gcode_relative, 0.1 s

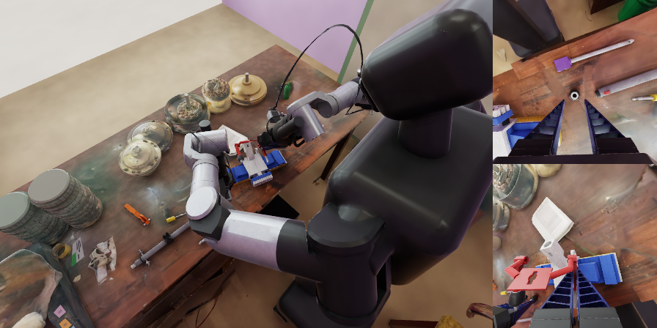R 401 -86 95, 50 3 -86, -51 -80 -33, 8. L 387 165 39, -24 11 -96, 42 91 0, 41. Camera 49 386 910, 37 -39 -85, -72 -69 0

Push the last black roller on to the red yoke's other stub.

T1 G91 G1 X0.0 Y0.0 Z0.0 A0.0 B0.0 C0.0 S0.0
T2 G91 G1 X-0.3 Y-0.5 Z-2.8 A0.0 B0.0 C0.0 S42.3
